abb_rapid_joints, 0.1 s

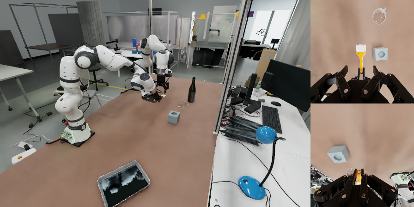R joints 27 14 17 -121 48 154 97, 455 -35 210, 5 58 -82, -100 8 0, 19. L joints -30 25 -23 -88 9 113 -139, 458 19 269, 0 -4 -100, 100 -7 0, 87. Camera 929 -1121 858, -36 79 -50, 91 42 0
T_ROB_R: MoveAbsJ [26.7,14.0,17.1,-121.0,47.6,154.3,97.4], vmax, fine, tool0;
T_ROB_R: g_MoveTo 18.6;
T_ROB_L: MoveAbsJ [-30.0,25.3,-22.8,-88.2,9.5,113.2,-139.5], vmax, fine, tool0;
T_ROB_L: g_MoveTo 86.8;

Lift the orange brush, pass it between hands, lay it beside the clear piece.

T_ROB_R: MoveAbsJ [26.7,13.4,17.0,-121.5,47.6,154.1,97.4], vmax, fine, tool0;
T_ROB_R: g_MoveTo 0.0;
